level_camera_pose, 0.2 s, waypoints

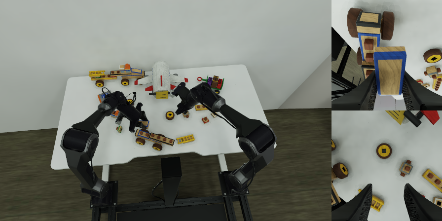R 79 809 483, -21 94 26, 70 -4 72, 43. L -113 877 426, 49 87 -10, 21 0 98, 31. Camera 1007, -1 87 50, 100 1 0
R520702371479594526570496572043 L472719356549587490521500598031

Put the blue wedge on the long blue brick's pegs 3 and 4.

R524703373480594527573496568044 L472719352548587487527500596000
